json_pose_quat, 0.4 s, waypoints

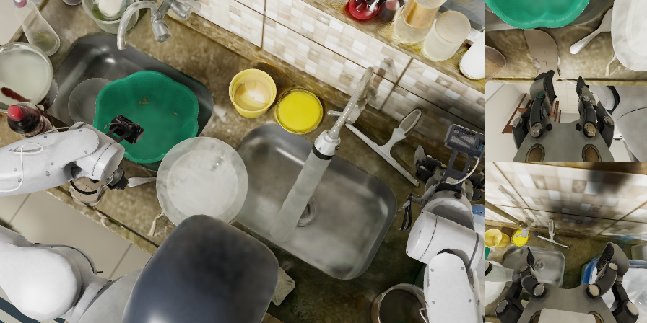R 556 -250 330, 80 11 -59, 15 -99 1, 121. L 226 353 93, 0 7 -100, -3 -100 -7, 39. Camera 85 -72 1416, 24 14 -96, 51 -86 0
{"right": {"position": [0.556, -0.250, 0.330], "rotation": [0.029, -0.888, -0.067, -0.454], "gripper": 0.121}, "left": {"position": [0.226, 0.353, 0.093], "rotation": [0.035, -0.999, 0.015, 0.002], "gripper": 0.039}}

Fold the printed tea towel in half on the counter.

{"done": true}
